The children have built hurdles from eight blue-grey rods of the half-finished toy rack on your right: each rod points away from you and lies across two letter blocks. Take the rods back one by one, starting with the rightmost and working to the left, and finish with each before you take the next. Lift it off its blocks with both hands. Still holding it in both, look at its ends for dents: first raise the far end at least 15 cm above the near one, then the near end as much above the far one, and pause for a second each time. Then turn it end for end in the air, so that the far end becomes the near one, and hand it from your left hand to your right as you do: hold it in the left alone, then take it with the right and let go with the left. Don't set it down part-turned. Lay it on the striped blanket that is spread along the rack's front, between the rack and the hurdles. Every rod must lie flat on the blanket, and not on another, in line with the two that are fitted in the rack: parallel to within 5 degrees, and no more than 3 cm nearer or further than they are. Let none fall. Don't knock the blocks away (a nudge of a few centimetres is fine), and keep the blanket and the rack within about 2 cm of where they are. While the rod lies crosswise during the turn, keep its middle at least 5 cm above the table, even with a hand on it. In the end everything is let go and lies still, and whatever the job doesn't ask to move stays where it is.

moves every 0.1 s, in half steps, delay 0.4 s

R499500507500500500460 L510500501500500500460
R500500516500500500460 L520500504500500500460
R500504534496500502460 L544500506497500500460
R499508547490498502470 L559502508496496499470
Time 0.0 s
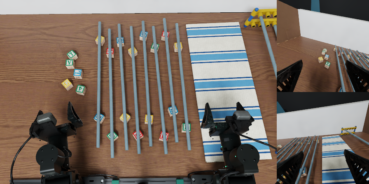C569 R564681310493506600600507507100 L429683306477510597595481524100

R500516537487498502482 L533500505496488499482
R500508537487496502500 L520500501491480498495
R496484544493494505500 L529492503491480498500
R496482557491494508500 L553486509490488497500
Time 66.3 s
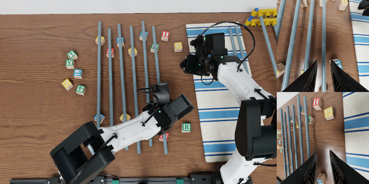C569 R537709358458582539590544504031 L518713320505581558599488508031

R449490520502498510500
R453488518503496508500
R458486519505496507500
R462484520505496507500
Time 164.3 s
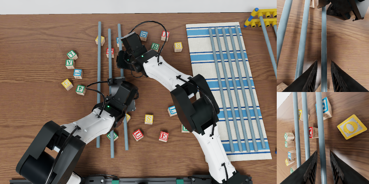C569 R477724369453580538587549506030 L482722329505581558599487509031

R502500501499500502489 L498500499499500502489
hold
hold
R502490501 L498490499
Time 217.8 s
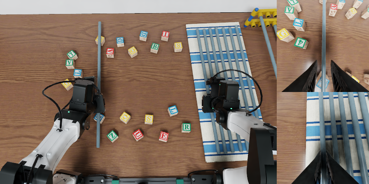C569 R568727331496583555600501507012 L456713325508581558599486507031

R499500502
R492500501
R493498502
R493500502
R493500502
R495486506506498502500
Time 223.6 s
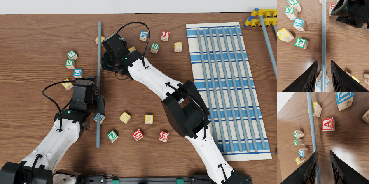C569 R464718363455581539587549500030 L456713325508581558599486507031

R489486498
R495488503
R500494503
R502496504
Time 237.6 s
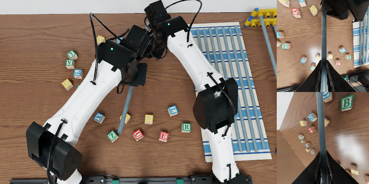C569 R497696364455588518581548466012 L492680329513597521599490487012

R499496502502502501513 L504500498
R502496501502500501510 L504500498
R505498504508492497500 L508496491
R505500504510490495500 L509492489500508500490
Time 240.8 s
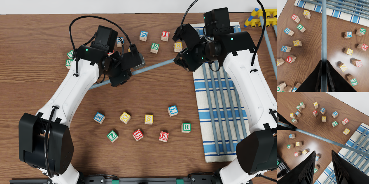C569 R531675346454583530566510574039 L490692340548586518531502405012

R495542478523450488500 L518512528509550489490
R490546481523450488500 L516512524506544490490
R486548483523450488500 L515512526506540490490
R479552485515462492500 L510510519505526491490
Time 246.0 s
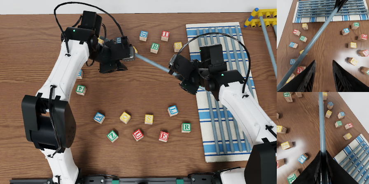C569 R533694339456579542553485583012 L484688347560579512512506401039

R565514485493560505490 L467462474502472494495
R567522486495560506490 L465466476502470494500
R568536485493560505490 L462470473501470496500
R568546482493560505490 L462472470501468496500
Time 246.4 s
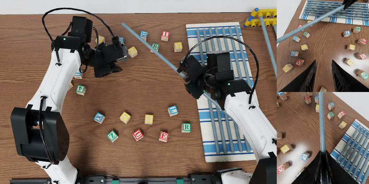C569 R541695337466580549574490567012 L479686344561577520527504404032

R568560482493560505490 L456474468501466496500
R568568482493560505490 L453476465501464496500
R554550483494546500490 L465480476501474498500
R548556483494540500490 L467484474501474498500
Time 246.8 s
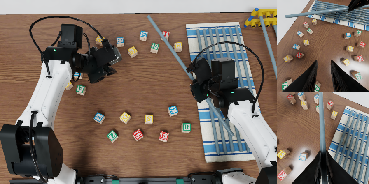C569 R548699335477581554589496545012 L474684340560575528541502409031

R546566486497538500490 L464488472501474498500
R547578482493538499490 L458488466501470498500
R542570478489530498490 L467482477506478500500
R533558483493522496490 L471486478504480501500
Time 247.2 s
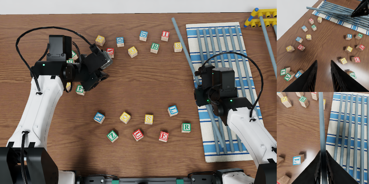C569 R554707333486581557597500524012 L468682336557574536554500416031

R525550490497516495490 L473490479503482500500
R522552487495512493490 L473492479503482500500
R520552483492508494490 L476490482504484501500
R519542484495506493490 L479490485503486503500
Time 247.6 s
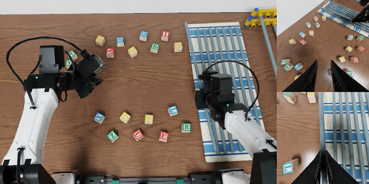C569 R558716332491582557599503511012 L463682331554573543564498423031

R517536486497506495490 L482488487503488503500
R517534486497506495490 L482490487505490504500
R517534486495506493490 L482492487505492504500
R517534486494506495490 L482492487505494504500
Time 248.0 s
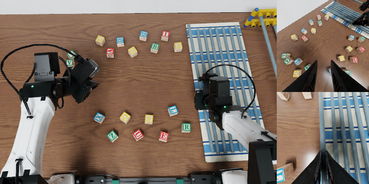C569 R559721332493582557600503509012 L460683328551573546569496428031

R517532486495506493490 L483490489505494504500
R517526486497506495490 L489490491505496504500
R516520485495506493490 L494488492505498504500
R516516485495506493490 L495490493505500504500
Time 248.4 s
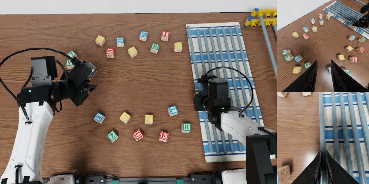C569 R559724332493582557600503509012 L458683327550573547572496431031

R516516487497506495490 L495490493505500504500
R516516487497506495490 L497490495
R516516487497506495490 L497490495
R515512489497506495490 L497492495
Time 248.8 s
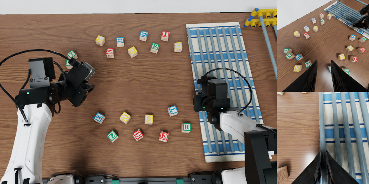C569 R559726332493582557600503509012 L457683326549573548573496432031

R511506493 L497496497
R510506495
R507504495
R504504495
R503504497
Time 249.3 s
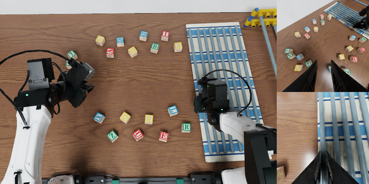C569 R560727331495582556600501507012 L457682326549572550573498432031

R501504496
R501504496
R501504496
R501504496
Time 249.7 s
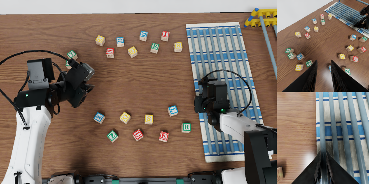C569 R561727331496582557600500507012 L456682326548572550573499432031

R501504496
R500502497
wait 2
R501502498498500499514
R501502498498500499506
hold
R495498503
R496498502
R496498502
R496498502
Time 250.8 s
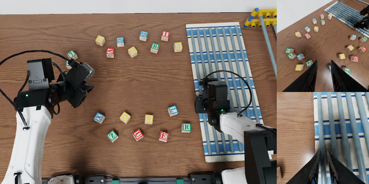C569 R561727331497583556600500505018 L456682326548572550573499431031

R495486506504496501500
R495474512510496501500
R494452519517496501500
R494430526524496502500
R489404522526496504500
R487392512520498501500
R484404515517498501500
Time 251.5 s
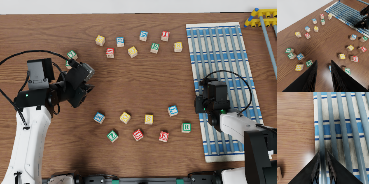C569 R561727330497583556600500505017 L456682326548572550573499431031

R473392522526500504522
R460384519530500505522
R454378511533502505511
R448378505534504506500
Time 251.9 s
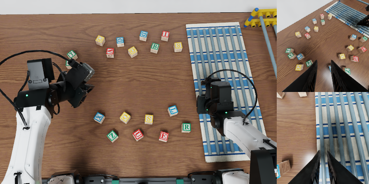C569 R562718328498581558600499505017 L456682326548572550573499431031

R446386499532506506500
R449396496530508508500
R462410504528510508500
R468418507525510508500
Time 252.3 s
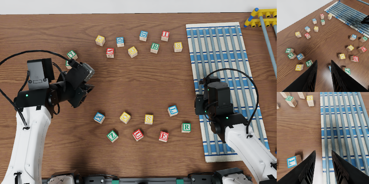C569 R555708325497577564600498507039 L456682326548572550573499431031

R469424505522508508500
R468424504521506510500
R471426507521506510500
R474430509521506510500
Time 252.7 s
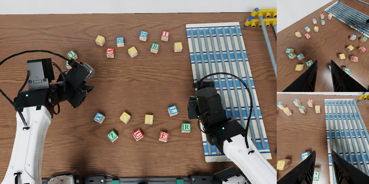C569 R549701321499573568600496506039 L456682326548572550573499431031

R475434510519504511500
R478438513518504510500
R477438512517504511500
R475440510517502511500
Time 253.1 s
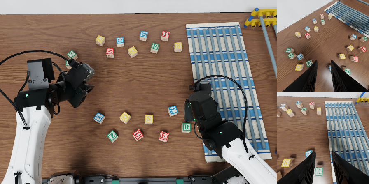C569 R546698319500572569600495505039 L456682326548572550573499431031

R474440509517502511500
R477440509517502511500
R480440512517502511500
R483442514517502511500
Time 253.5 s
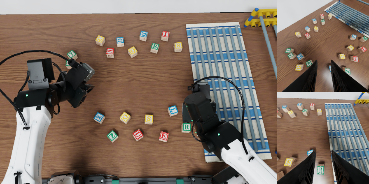C569 R545697318501571570600494504039 L456682326548572550573499431031

R484446515517500511500
R484446515517500511500
R483448514517500511500
R483448514514500512500
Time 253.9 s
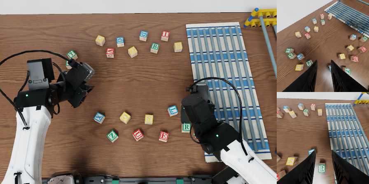C569 R544696317502571570600494503039 L456682326548572550573499431031

R487456512512500510500
R491472508508500506500
R495490503
R496496502
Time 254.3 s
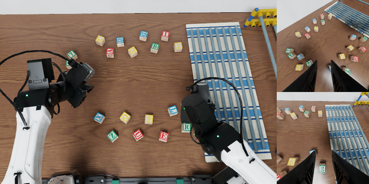C569 R543693318500569573600496503039 L456682326548572550573499431031

hold
hold
hold
hold
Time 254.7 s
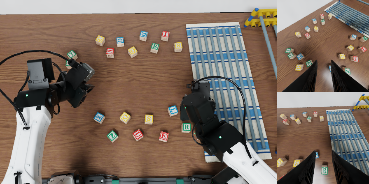C569 R542689319499566575600499503039 L456682326548572550573499431031

hold
hold
hold
hold
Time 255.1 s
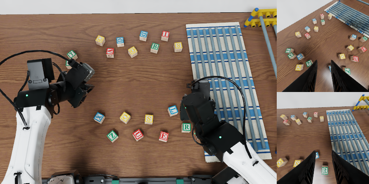C569 R542689319498566575600499503039 L456682326548572550573499431031

hold
hold
hold
hold
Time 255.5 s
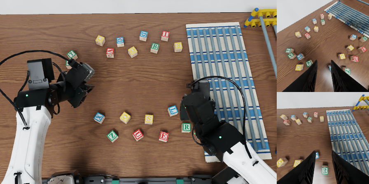C569 R542689319498566575600499503039 L456682326548572550573499431031

hold
hold
hold
hold
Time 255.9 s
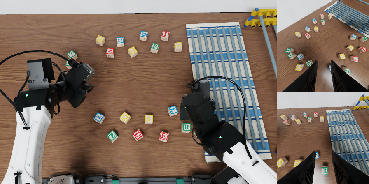C569 R542689319498566575600499503039 L456682326548572550573499431031

done
